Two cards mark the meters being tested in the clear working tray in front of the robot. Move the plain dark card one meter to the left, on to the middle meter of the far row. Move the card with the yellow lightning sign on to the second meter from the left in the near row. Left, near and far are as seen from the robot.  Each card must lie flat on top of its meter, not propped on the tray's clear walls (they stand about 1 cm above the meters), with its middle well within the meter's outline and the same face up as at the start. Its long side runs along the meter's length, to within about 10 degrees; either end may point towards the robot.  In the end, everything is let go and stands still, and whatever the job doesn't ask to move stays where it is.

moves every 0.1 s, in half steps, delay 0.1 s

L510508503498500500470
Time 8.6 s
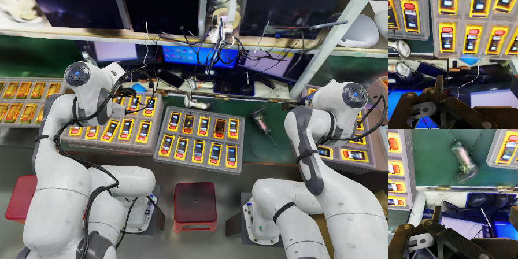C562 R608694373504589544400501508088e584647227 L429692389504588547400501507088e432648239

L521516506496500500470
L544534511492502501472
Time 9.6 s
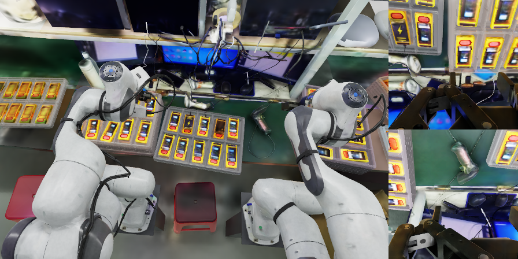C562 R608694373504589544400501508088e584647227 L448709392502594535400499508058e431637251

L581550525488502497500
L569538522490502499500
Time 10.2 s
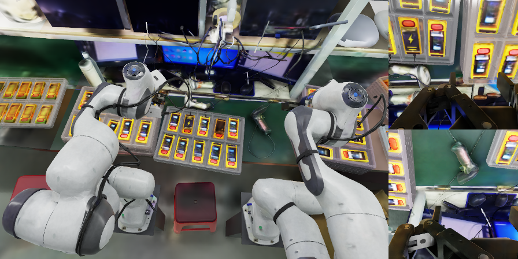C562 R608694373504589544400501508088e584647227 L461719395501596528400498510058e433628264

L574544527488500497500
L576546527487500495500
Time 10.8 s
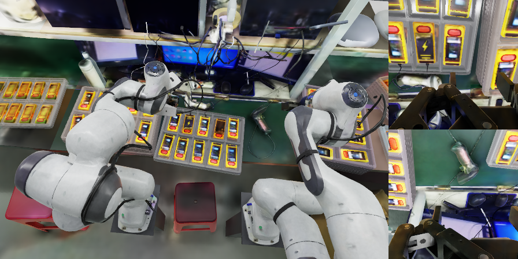C562 R608694373504589544400501508088e584647227 L474730398501598519401498511058e437622281

L584560526486500498500
L571548524490500497500
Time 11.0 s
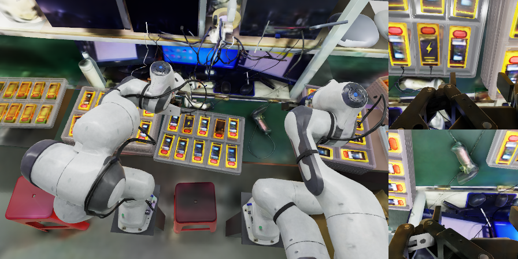C562 R608694373504589544400501508088e584647227 L477733399500598517401498512058e439621286

L571554524488500497500
L569560524488500497500
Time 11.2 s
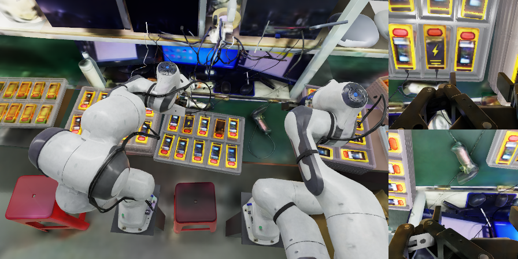C562 R608694373504589544400501508088e584647227 L481737400500599514401499512058e441621292

L574566525488500497500
L561554523490500497500
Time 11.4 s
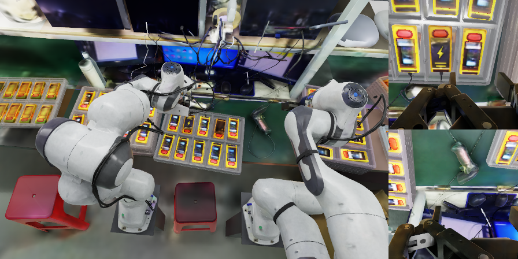C562 R608694373504589544400501508088e584647227 L485742401501599511401499512058e442620299

L561560523490500499500
L559566523490502499500
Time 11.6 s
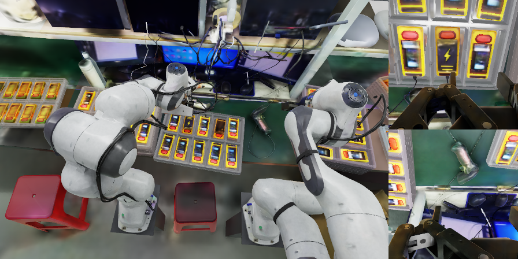C562 R608694373504589544400501508088e584647227 L490747402501600507401500512058e445621306

L557564523490502501500
L555574524490502501500
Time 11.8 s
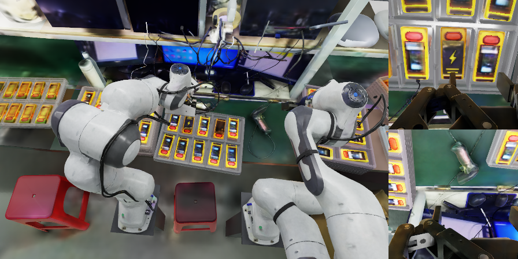C562 R608694373504589544400501508088e584647227 L493752402501600504401501513058e446622313

L549574522492502501500
L545570521492502501500
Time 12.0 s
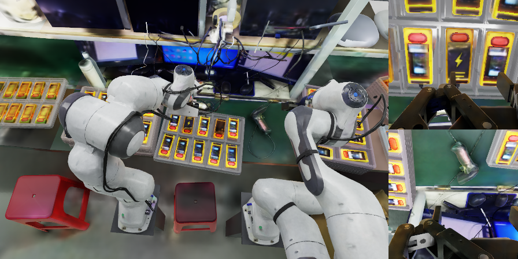C562 R608694373504589544400501508088e584647227 L496758403501600502401501513058e448623319

L534564518
L528552517
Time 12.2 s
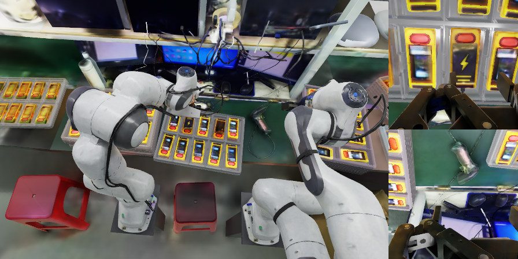C562 R608694373504589544400501508088e584647227 L498761403501600500401501513058e449624323

L522542516
L518532514
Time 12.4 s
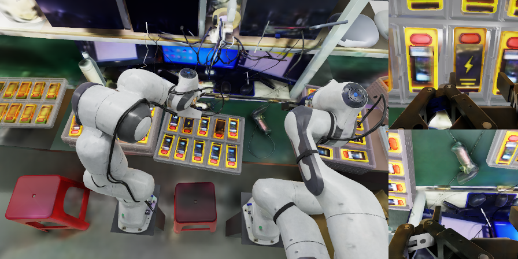C562 R608694373504589544400501508088e584647227 L499766404501600499401501514058e450626328

L516524512
L514520512
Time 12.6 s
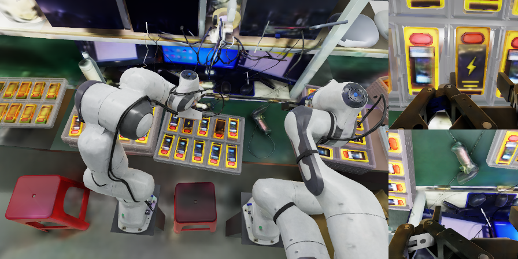C562 R608694373504589544400501508088e584647227 L500768404501600499401501514058e451627329

L511518511
L509518511
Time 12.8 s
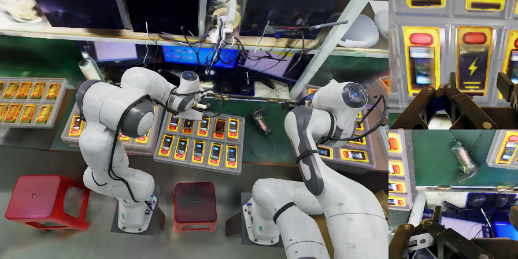C562 R608694373504589544400501508088e584647227 L500769404501600499401501514058e451627330

L509520511
L507516511
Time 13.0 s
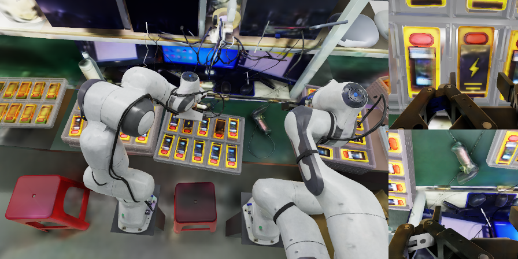C562 R608694373504589544400501508088e584647227 L500770404501600499401501514058e451628331

L507510511
L505506511
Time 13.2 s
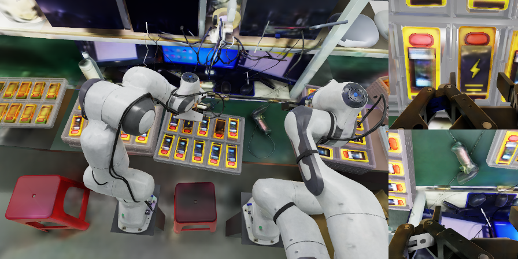C562 R608694373504589544400501508088e584647227 L500771404501600499401501514058e451628332

L505502511
L505500511
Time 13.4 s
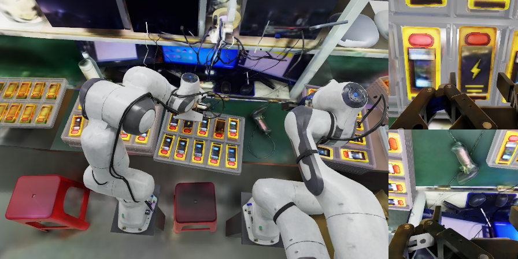C562 R608694373504589544400501508088e584647227 L500771404501600499401501514058e451628332

L505500511
L505502509
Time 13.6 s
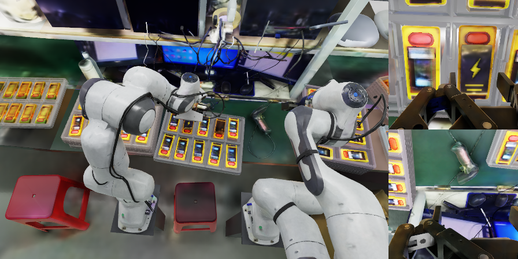C562 R608694373504589544400501508088e584647227 L501771405501600499401501514058e451628332

L505502505
L502502502
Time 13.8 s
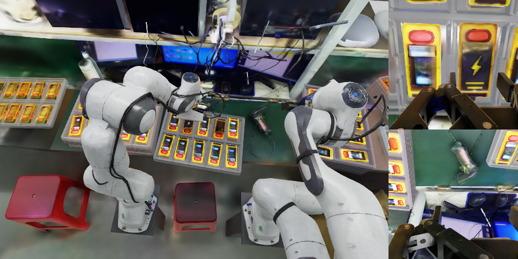C562 R608694373504589544400501508088e584647227 L501771405501600500401501514058e452629333

hold
hold
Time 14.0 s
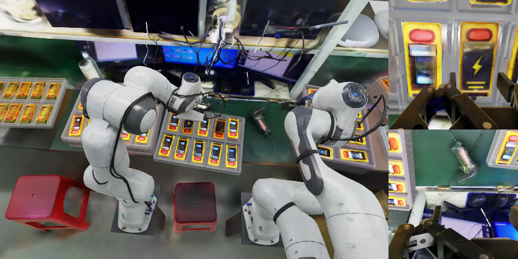C562 R608694373504589544400501508088e584647227 L501771405501600500401501514058e452629333

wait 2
L494504501
L490508501
L490508499
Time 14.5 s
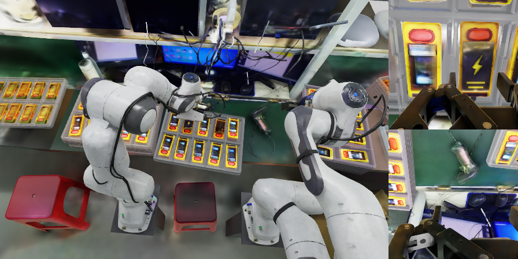C562 R608694373504589544400501508088e584647227 L501772406501600500401501514058e452629333

L490514499
L490516497
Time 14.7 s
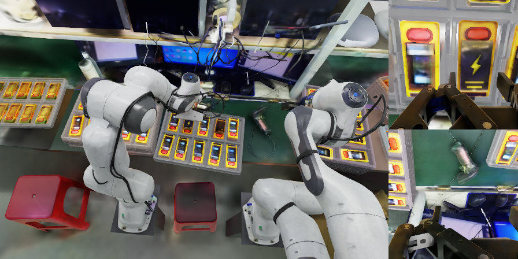C562 R608694373504589544400501508088e584647227 L500772406501600500401501513058e452629334

L491516495
L491518495
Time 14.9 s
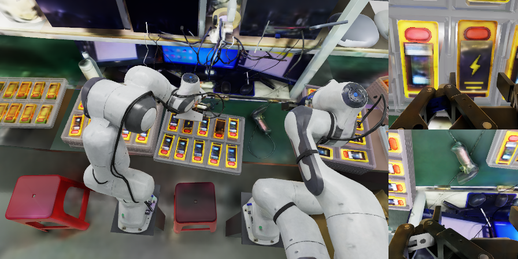C562 R608694373504589544400501508088e584647227 L500774406501600500401501513058e452629334

L493520495
L493516495
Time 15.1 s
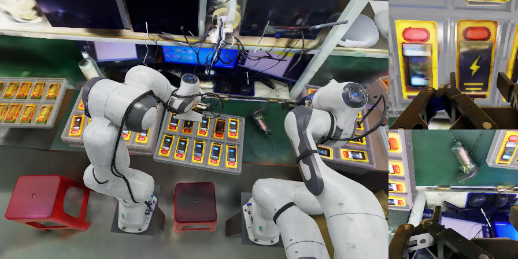C562 R608694373504589544400501508088e584647227 L500775406501600500401501514058e452630335

L493518495
L495518495
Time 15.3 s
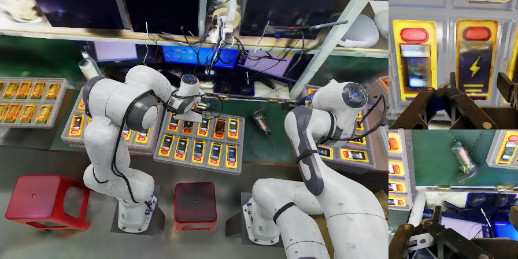C562 R608694373504589544400501508088e584647227 L500776406501600500401501514058e452630336

L495516495
L497516492
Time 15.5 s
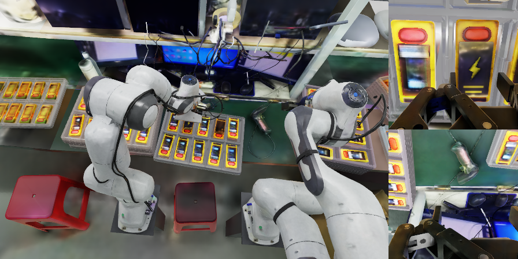C562 R608694373504589544400501508088e584647227 L499777406501600500401501514058e452631337

L497518492
L497516494
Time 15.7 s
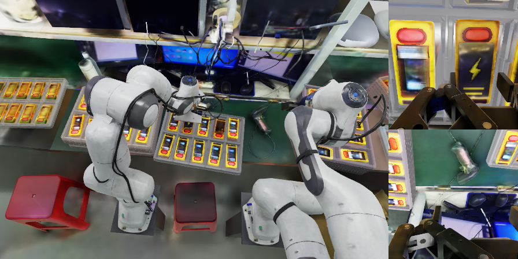C562 R608694373504589544400501508088e584647227 L499778406501600500401501514058e453631338

L497514494
L497512494
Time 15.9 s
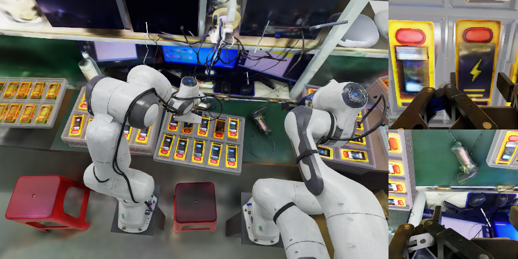C562 R608694373504589544400501508088e584647227 L499779406501600500401501514058e453632339

L497510494
L497508494
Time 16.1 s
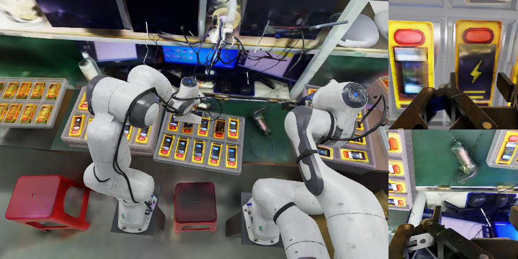C562 R608694373504589544400501508088e584647227 L499780406501600500401501514058e453632339

L499506494
L499504494
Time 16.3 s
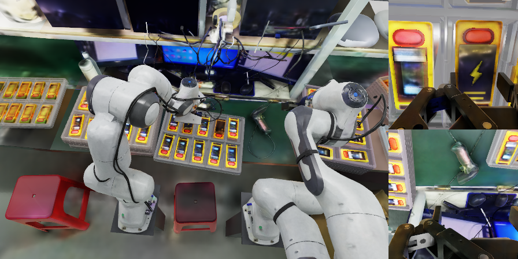C562 R608694373504589544400501508088e584647227 L499780406501600500401501514058e453632339

L500504496
L498504496
